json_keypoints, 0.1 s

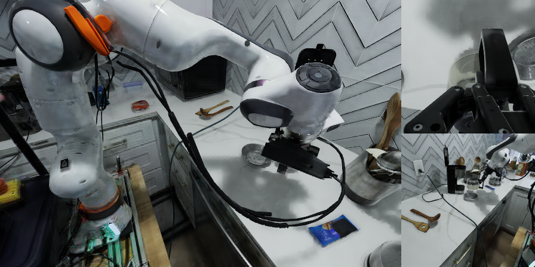R 599 -238 126, 41 22 -88, -46 89 1, 29. Camera 152 -484 515, 36 73 -57, 89 -45 -2
{"arm": {"points": [549.7, -264.9, 232.5, 610.4, -259.9, 126.2, 588.1, -216.6, 126.8]}}

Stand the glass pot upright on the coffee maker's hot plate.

{"arm": {"points": [554.9, -267.8, 233.4, 609.4, -250.6, 127.4, 600.1, -232.4, 127.5]}}
